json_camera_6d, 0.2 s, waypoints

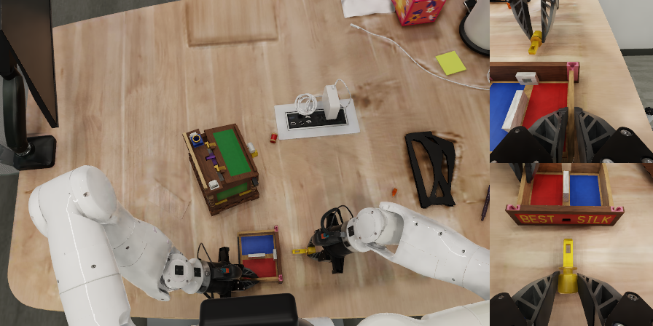R 178 227 1141, -49 37 79, -4 -92 40, 19. L 21 297 1120, 78 21 59, 6 91 -40, 6. Camera 1169, -1 -40 -91
{"right": {"position": [0.178, 0.227, 1.141], "rotation": [-0.870, -0.167, -0.463, -0.037, -0.916, 0.400], "gripper": 0.019}, "left": {"position": [0.021, 0.297, 1.120], "rotation": [0.622, -0.349, -0.700, 0.058, 0.913, -0.404], "gripper": 0.006}}

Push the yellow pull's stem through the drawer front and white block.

{"right": {"position": [0.163, 0.232, 1.147], "rotation": [-0.871, -0.165, -0.463, -0.042, -0.913, 0.406], "gripper": 0.000}, "left": {"position": [0.021, 0.297, 1.120], "rotation": [0.624, -0.349, -0.699, 0.057, 0.913, -0.404], "gripper": 0.000}}
